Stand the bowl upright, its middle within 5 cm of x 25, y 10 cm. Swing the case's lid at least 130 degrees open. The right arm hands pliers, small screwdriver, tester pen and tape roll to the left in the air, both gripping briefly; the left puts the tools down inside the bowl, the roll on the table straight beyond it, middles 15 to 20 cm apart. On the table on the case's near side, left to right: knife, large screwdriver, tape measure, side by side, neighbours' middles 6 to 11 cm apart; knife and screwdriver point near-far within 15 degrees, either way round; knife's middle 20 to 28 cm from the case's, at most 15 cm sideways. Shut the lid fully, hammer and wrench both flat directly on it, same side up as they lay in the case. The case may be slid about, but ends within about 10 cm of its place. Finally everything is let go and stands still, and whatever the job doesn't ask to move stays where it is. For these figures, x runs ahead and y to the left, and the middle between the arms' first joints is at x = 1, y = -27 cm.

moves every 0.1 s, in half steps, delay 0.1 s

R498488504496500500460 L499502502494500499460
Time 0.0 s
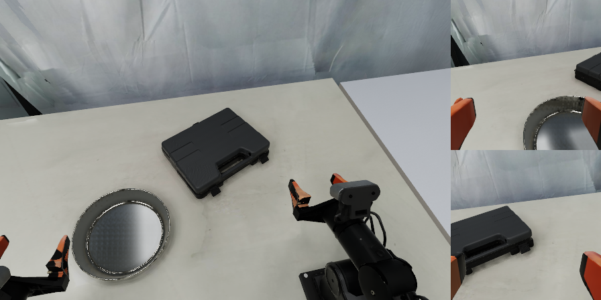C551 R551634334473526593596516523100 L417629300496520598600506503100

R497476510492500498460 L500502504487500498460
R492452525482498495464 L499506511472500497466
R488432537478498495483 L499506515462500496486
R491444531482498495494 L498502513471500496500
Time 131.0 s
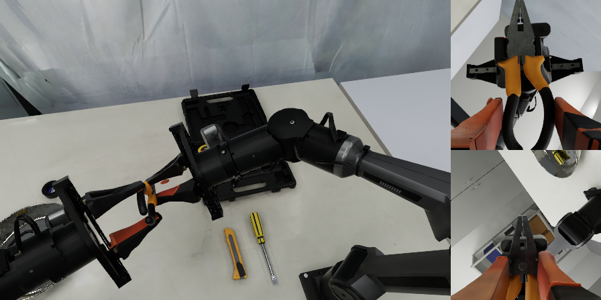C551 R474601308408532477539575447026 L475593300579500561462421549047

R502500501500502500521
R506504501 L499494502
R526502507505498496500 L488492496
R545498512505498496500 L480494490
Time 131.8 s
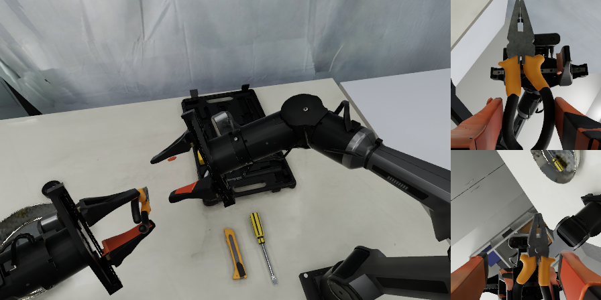C551 R478599313409536478542577451061 L472596298579504561467419549047

R503562547521490468500 L477522531512490529490
R504562549521490468500 L476522537512488529490
R507566557522488466500 L475524544512488533490
R507556548517490471500 L478516538512488529490
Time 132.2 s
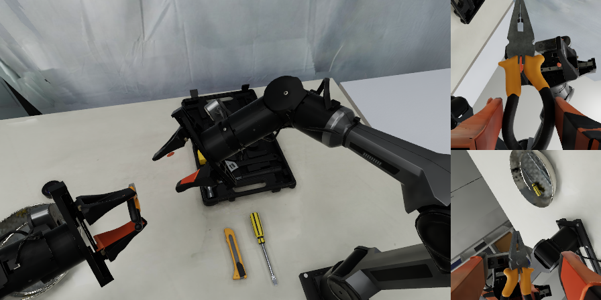C551 R478606322417552479556574464062 L468601302575514565479413544047

R510562555519490467500 L473518540513488531490
R512566560522490466500 L466522543512488533490
R513560554520490470500 L468516540510488528490
R515564557519490467500 L466518539509490531490
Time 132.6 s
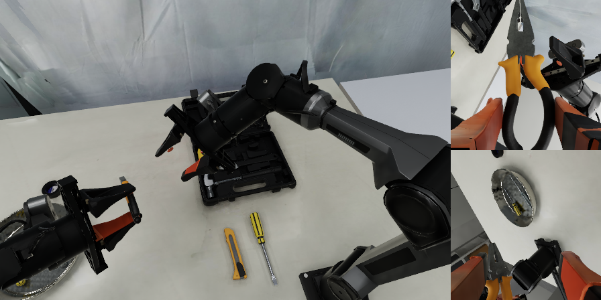C551 R478614330427566482568569475062 L464606307568525569494408540047

R520566562522488466500 L462520539509492534490
R518560557520488470500 L463518537509492531490
R521564560521488468500 L460520534508492533490
R523568566522486466500 L458522534507492535490
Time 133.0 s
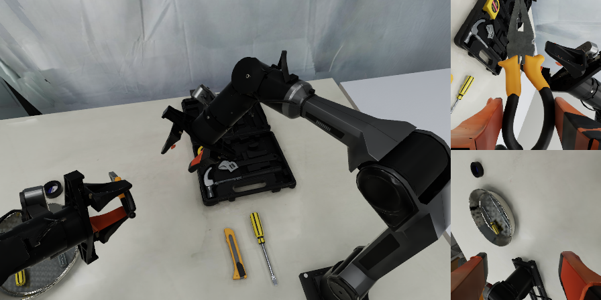C551 R479621339438577486578560485062 L459612312561536571509408538047

R523564564521486468500 L458520534506492532490
R527566566521486468500 L454520533503492533490
R528568568522486466500 L450522533503494533490
R529566567521486468500 L449520530503496533490
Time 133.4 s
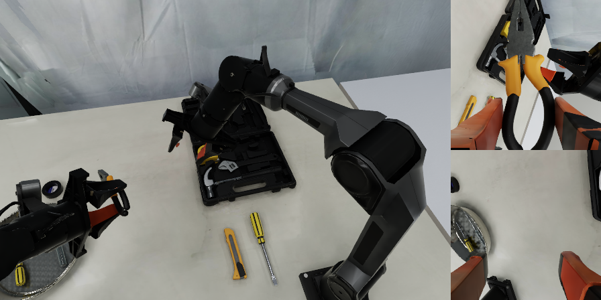C551 R481630349450586490587550495062 L453617316552547572525412540047

R532566568520486465500 L448522527502496535490
R531568570520484465500 L447524524502498535490
R531566570521486468500 L444524525502496535490
R536566570522486466500 L442524522501498534490
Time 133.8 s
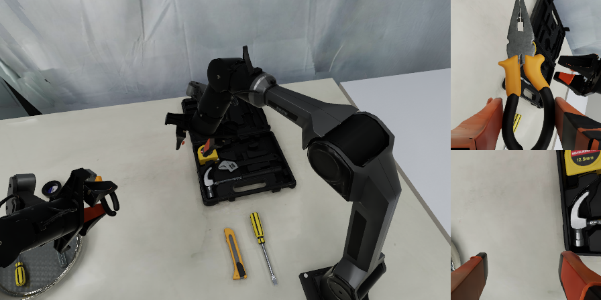C551 R483639359464593497593536505062 L445623319542557570540419542047

R535566572522486466500 L439528518496498534490
R533564576523486469500 L440528516496500534490
R532564577523484469500 L437530513493500535490
R533566580524484467500 L434532511492500537490
